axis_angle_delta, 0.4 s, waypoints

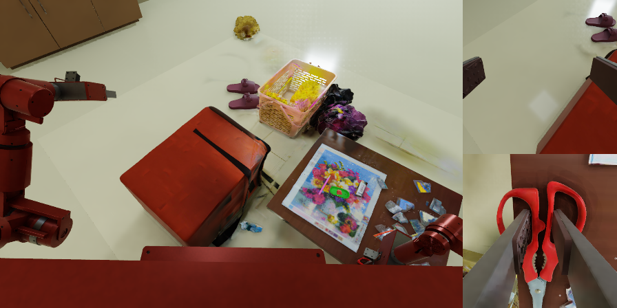R 242 -451 14, -3 2 -100, 80 -60 -3, 19. L 646 419 407, 75 2 -66, 3 -100 0, 94. Base. Camera 113 -5 841, 59 2 -81, 2 -100 -1

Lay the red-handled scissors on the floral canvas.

right position: 0.0 0.1 3.7; rotation: 0.73 0.46 0.50 0.4; gripper: 0.3
left position: 0.0 0.0 0.0; rotation: -0.61 0.40 0.69 0.2
base: 0.0 0.0 -0.1
